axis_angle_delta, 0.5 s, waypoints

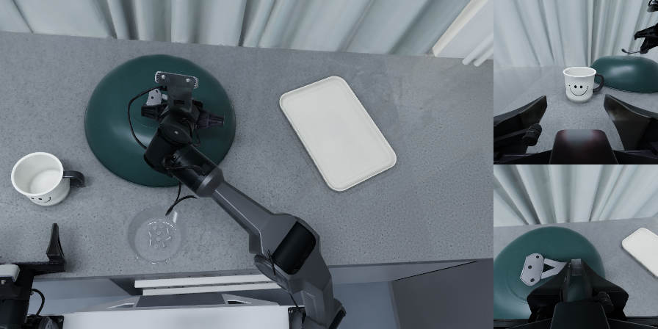R 442 -4 148, 78 -15 -61, -14 -99 7, 17. L 184 300 69, 99 3 -11, 3 -100 -2, 100. Camera -4 4 847, 40 -17 -90, -4 -99 16

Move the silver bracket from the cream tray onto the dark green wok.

right position: 0.2 -0.8 2.8; rotation: -0.26 -0.92 -0.30 5.4; gripper: 0.0
left position: 0.0 0.0 0.0
